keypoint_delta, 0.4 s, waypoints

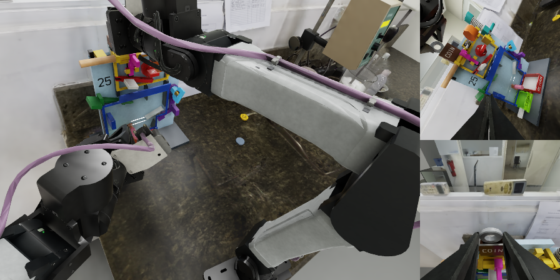R -124 217 461, -58 24 78, 81 1 59, 31. L -95 353 308, 2 11 99, 57 81 -10, 0. Camera 597, 15 74 66, 98 -20 0

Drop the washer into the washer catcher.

R500501501490500491511500507 L500500500500500500500500500
